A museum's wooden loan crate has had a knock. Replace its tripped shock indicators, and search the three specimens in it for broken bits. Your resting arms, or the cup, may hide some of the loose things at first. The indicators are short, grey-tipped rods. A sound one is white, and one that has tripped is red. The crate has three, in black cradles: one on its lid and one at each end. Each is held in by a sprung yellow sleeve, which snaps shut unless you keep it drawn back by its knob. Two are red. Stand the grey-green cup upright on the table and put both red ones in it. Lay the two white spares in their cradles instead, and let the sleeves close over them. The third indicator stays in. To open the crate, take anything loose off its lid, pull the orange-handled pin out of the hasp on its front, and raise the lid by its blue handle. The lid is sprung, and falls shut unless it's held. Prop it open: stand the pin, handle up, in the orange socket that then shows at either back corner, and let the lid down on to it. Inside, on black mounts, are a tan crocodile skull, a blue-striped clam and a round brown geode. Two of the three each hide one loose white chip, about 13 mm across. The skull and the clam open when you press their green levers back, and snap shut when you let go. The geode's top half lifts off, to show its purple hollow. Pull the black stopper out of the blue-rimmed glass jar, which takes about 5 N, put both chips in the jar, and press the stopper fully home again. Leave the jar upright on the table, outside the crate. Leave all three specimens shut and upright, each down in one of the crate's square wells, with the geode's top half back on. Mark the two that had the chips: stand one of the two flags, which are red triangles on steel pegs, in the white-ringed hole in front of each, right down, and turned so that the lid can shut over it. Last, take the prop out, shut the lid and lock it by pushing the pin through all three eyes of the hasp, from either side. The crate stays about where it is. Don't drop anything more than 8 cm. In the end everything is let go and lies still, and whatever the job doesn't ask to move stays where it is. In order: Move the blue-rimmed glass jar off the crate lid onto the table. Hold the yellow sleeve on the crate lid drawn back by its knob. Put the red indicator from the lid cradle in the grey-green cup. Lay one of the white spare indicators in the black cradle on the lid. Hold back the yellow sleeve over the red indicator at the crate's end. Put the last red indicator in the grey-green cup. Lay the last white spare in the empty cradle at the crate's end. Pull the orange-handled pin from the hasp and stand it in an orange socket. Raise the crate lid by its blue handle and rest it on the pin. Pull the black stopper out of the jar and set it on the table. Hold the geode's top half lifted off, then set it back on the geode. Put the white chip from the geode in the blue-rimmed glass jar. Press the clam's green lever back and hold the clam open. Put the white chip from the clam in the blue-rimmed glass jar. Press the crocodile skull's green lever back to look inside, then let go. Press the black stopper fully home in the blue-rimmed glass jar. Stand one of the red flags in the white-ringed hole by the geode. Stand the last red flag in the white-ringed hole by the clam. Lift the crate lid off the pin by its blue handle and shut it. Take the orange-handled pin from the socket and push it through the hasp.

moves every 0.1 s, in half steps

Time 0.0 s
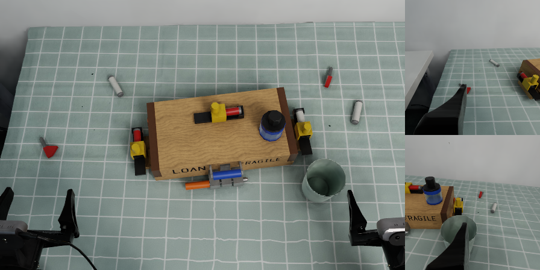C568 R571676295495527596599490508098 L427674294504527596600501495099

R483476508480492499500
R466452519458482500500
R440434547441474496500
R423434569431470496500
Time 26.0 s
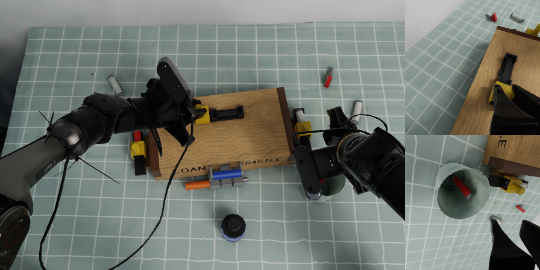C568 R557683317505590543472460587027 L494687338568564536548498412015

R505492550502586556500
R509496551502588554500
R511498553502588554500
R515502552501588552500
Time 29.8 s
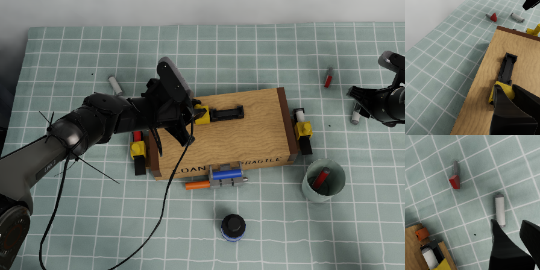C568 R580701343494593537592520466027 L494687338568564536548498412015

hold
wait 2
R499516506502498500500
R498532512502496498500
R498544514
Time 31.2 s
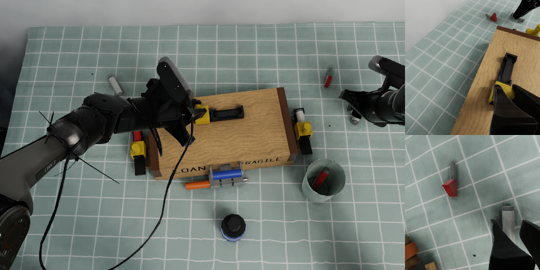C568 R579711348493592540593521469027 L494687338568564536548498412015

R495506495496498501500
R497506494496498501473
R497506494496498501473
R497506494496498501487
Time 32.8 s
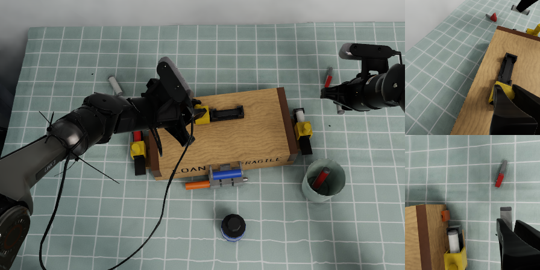C568 R564696348485591540599512509012 L494687338568564536548498412015

R390428477517406475490
R391436475517406475490
R391442475515406476490
R390452479515408476490
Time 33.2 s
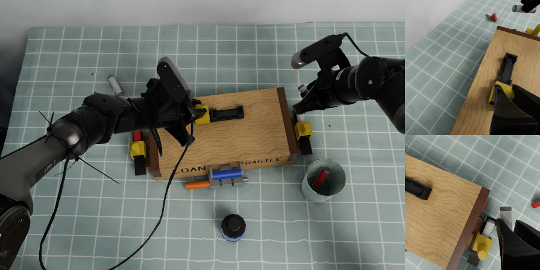C568 R545686345475589537581498559012 L494687338568564536548498412015

R388460481515408476490
R387474483515408476490
R387488485513406474490
R386500480511406474490
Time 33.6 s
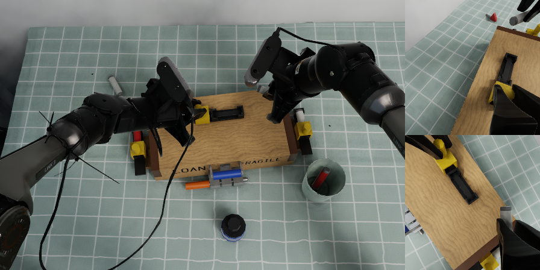C568 R526681343467589530540484590012 L494687338568564536548498412015

R388502475511406476490
R399516474512420482490
R414526476510432486490
R449532485507460491490
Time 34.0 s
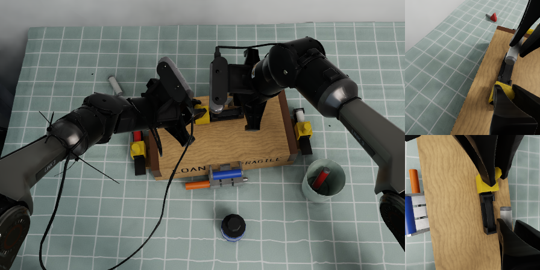C568 R509684340464591521495476597012 L494687338568564536548498412015

R477532493501480496490
R494520499
R498510500
R501508496
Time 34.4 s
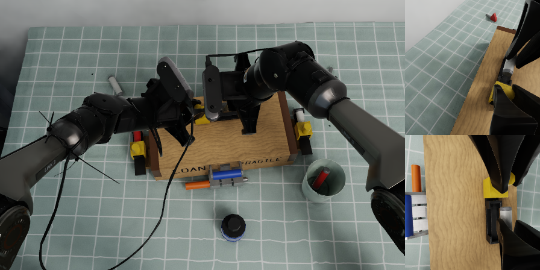C568 R508687339464591519489475596012 L494687338568564536548498412015

R503506494498500498490
R503506495
R501502496
R501502496
R501502496
R501502496
R501502496
R501502496
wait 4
R500504498499498504490
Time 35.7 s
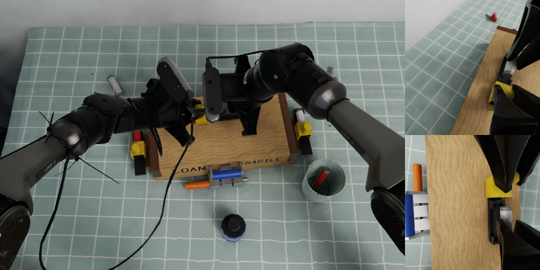C568 R508688339464592519489476597012 L494687338568564536548498412015

R498508498497498510490
R496508501498498512490
R495504507500500514490
R495500511502502512490
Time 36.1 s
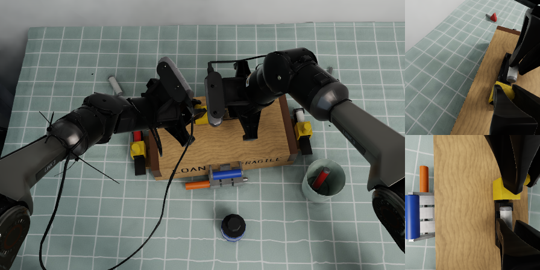C568 R507690337460590515488478597012 L494687338568564536548498412015

R497498510501502508490
R499496510
R501496510
R501496510
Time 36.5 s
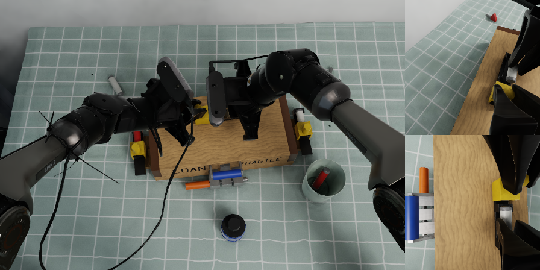C568 R507690337458590515488478597012 L494687338568564536548498412015

R501496510
R499496508
R499496508
R499496508
R499496508
R499496508
R499496508
R499498508
R499498506
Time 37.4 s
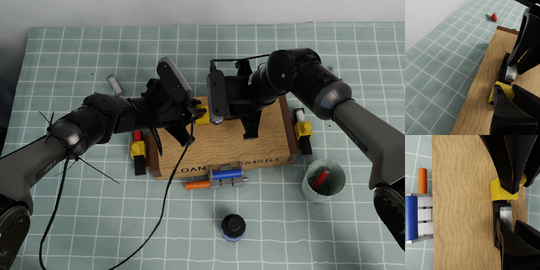C568 R507689338458589516489478597012 L494687338568564536548498412015

R499498506
R501498506
R499498504
R499498504
R499498504
R499498504
R499498504
R499498504
hold
R499504504502502500490
R499508504
R501514504
R502520500
